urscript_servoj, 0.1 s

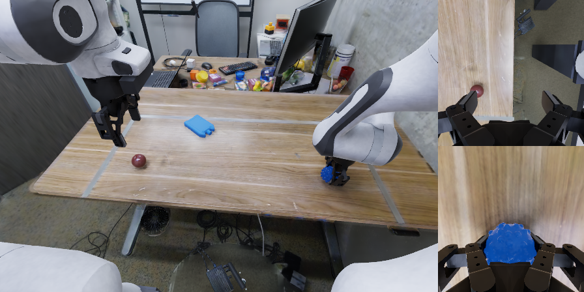R joints -13 20 0 -144 0 164 32, 449 -353 20, 0 0 -100, -100 0 0, 44. L joints -1 -41 0 -154 1 113 44, 328 247 316, 0 1 -100, -100 1 0, 85. Camera -14 -3 641, 68 7 -73, 9 -100 -2
servoj([-0.2201, 0.3466, -0.0024, -2.5066, 0.0016, 2.8542, 0.5614]) # right
rq_move(122) # right
servoj([-0.0129, -0.7178, -0.0002, -2.6863, 0.0104, 1.9659, 0.7721]) # left
rq_move(0) # left

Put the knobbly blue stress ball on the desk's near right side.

servoj([-0.2198, 0.3424, 0.0012, -2.5095, 0.0026, 2.8533, 0.5639]) # right
rq_move(241) # right
